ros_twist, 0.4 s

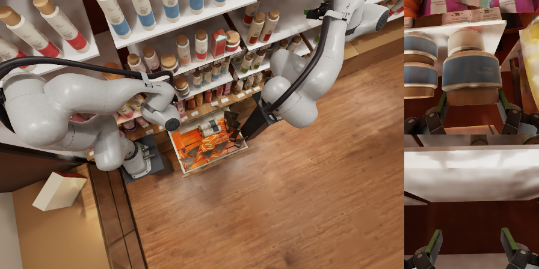R 246 -680 393, 85 0 -53, -1 100 -1, 91. L 211 177 146, 76 -1 -65, 4 100 3, 76. Camera -318 148 1120, 23 -9 -97, -38 -92 -1

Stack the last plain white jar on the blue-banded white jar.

right_twist: {linear: {x: 0.000, y: 0.000, z: 0.000}, angular: {x: 0.00, y: 0.00, z: 0.00}}
right_gripper: {position: 0.091}
left_twist: {linear: {x: 0.036, y: 0.014, z: -0.007}, angular: {x: -0.01, y: 0.01, z: -0.03}}
left_gripper: {position: 0.036}
